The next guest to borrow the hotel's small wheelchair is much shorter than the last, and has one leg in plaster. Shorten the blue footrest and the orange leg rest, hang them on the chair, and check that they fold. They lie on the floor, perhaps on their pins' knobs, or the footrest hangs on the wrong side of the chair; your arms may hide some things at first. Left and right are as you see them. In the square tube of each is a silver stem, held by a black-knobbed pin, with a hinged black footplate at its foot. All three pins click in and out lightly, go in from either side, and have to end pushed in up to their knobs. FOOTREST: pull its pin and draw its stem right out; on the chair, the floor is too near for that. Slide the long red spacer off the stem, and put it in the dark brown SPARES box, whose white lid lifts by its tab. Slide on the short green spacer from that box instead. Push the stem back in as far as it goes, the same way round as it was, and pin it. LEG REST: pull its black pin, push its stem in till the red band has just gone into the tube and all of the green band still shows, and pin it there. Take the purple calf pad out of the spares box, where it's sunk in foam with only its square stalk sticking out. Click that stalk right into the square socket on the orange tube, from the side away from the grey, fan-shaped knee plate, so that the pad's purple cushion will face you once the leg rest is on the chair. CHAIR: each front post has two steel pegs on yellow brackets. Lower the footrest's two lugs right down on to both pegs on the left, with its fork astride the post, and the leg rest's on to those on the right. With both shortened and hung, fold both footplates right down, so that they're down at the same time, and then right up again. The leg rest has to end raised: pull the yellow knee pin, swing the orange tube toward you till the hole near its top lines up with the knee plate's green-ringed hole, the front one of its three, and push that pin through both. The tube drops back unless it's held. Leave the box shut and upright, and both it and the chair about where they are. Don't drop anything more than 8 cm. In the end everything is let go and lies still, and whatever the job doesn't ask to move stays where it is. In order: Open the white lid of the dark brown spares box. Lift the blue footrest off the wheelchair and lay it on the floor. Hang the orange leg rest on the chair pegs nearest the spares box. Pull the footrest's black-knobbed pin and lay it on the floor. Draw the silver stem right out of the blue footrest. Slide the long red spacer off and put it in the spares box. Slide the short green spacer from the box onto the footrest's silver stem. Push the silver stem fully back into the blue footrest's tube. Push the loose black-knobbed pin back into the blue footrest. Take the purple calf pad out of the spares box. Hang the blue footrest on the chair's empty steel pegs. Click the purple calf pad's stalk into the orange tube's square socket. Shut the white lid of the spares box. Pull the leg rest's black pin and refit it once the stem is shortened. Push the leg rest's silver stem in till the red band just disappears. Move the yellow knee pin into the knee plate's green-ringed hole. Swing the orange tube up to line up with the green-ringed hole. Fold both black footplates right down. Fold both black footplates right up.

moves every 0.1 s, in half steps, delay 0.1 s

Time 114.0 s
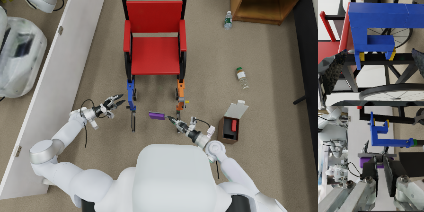C570 R506772340424516563517599495011e609738218 L444790376586505551497600496087e376719276

L515444405501496488500
L527438400499496486500
L533440407501494486500
L544450411499496488500
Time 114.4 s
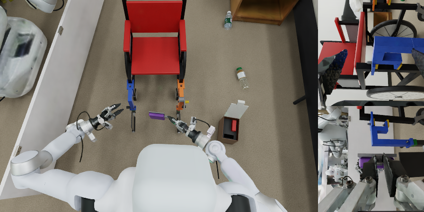C570 R506772340424516563517599495011e609738218 L444782360584501555502600496087e367710266

L563460425499496488500
L572468439501496488500
L592478447501496488500
L599486455499496490500
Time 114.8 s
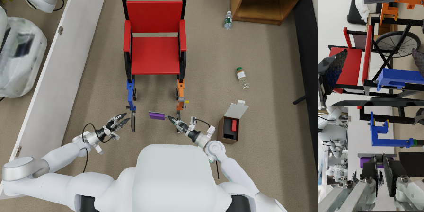C570 R506772340424516563517599495011e609738218 L457777343581496558508600496087e365705260

L603486459499496488500
L599486461499496488500
L590488463499496490500
L578488468501496492500e519546487
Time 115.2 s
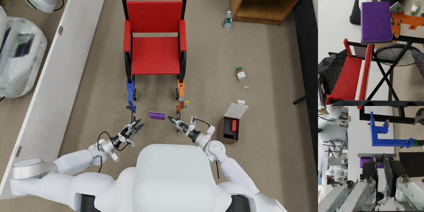C570 R506772340424516563517599495011e609738218 L476777335579492561513599495087e367712259

L553488480502496494500e515536485
L531486492502496494500
L512486501
L504488502
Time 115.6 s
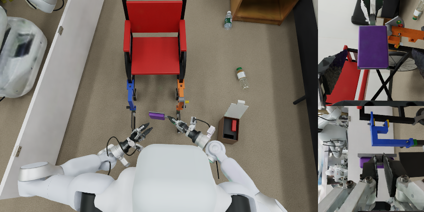C570 R506772340424516563517599495011e609738218 L486776330578490562516599495087e370719258

L498490504
L498490506
L498490506
L498490506
L498492504
L500494502
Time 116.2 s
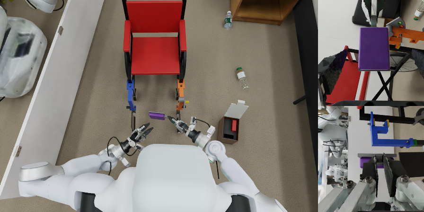C570 R506772340424516563517599495011e609738218 L486776330578490562517598495087e370719258

L500496502
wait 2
L504496506
L511496511
L526492522500502500500
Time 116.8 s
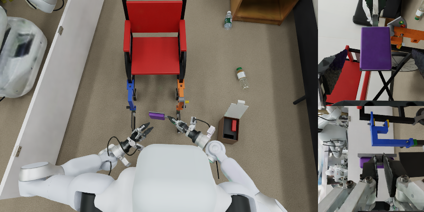C570 R506772340424516563517599495011e609738218 L487775331578489562517598496087e370720258

L536490529498504500500
L545486539
L551486540500504500500
L547488535
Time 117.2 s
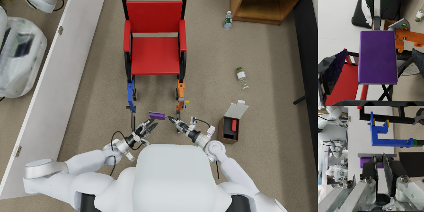C570 R506772340424516563517599495011e609738218 L494774337579490561517598494087e373723261

L534492532
L517500515500500500460
L504500506500500500460
L498504500500500500460
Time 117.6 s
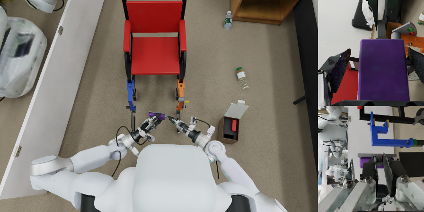C570 R506771340424516563516599495011e609738218 L500772342579490560517598494069e376726264

L500500500500500500460
L500500500500500500460
L500500500500500500460
hold
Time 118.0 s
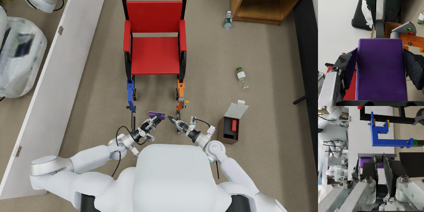C570 R506771340424516563516599495011e609738218 L500772342579490560517598494060e376726264

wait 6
R500500500500500500519
R500500500500500500519
R500500500500500500516
R500500500500500500505
hold
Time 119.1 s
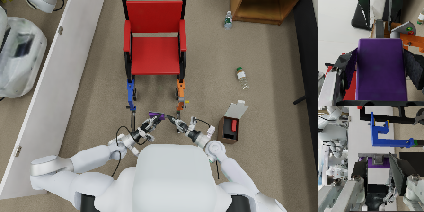C570 R506771340424516563516599495028e610738218 L500772342579490560517598494060e376726264

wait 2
R529496484500500498500
R558492466498502494500
R587502486493504480472
R597506513488504469472
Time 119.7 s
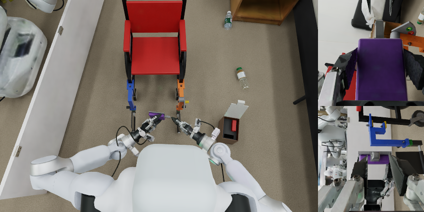C570 R512771337425517564518598494028e613733216 L500772342579490560517598494060e376726264

R609504536489506463482 L502536534502494504490
R609504542489506461500 L507572570503486510490
R609508542487506459500 L508594588505484514490
R612504546487506459500 L506594588505484514490
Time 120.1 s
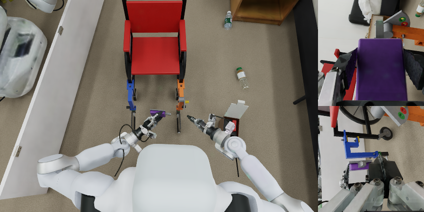C570 R535774343437545563544588482000e625719219 L502781350576492564514599497060e382733267

R610502548487506461500 L504594590505484514490
R612504548487506461500 L504594588503484514490
R614506550487506459500 L504590586505484514490e578554519
R614506550487508459500 L506588582505484514490e584552518
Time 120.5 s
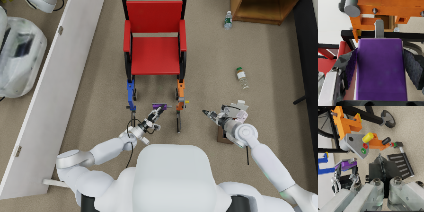C570 R557777351455567559566569471000e630711227 L505799367570496571505600501060e395743273

R612504550487508461500 L518558553501490508490
R500500500500500500500 L500500500500500500490
R500500500500500500500 L500500500500500500490
R515516487491500491500 L496498500
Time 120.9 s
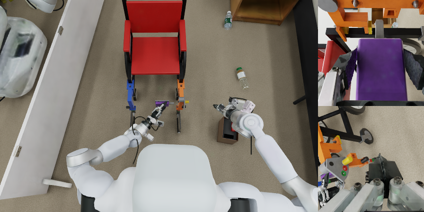C570 R570778356468576556575557465000e631711233 L507803372568496573503600503060e403748275

R523494514500502494500 L508512505
hold
hold
hold
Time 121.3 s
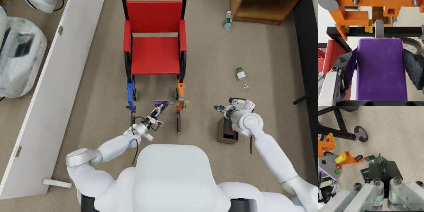C570 R572778356471578555576554464000e631711233 L507803373568496574503600503060e403748274

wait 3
R510502505500500496500 L506504502500496502490
R521502509497502492500 L512506503498492504490
R548502523495504482500 L518508503498492502490
R566502531492504476500e503498542 L520506501498492500490
